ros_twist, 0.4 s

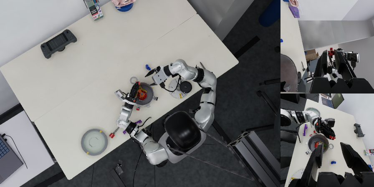R 310 -37 251, 23 78 -59, 95 -3 32, 41. L 338 18 201, 51 -77 38, -22 31 93, 16. Camera 76 163 1440, 17 -10 -98, -56 -83 -1

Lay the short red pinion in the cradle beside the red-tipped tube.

right_twist: {linear: {x: 0.006, y: 0.023, z: -0.019}, angular: {x: 0.00, y: 0.01, z: 0.00}}
right_gripper: {position: 0.041}
left_twist: {linear: {x: -0.011, y: -0.005, z: 0.010}, angular: {x: -0.19, y: -0.06, z: -0.04}}
left_gripper: {position: 0.000}
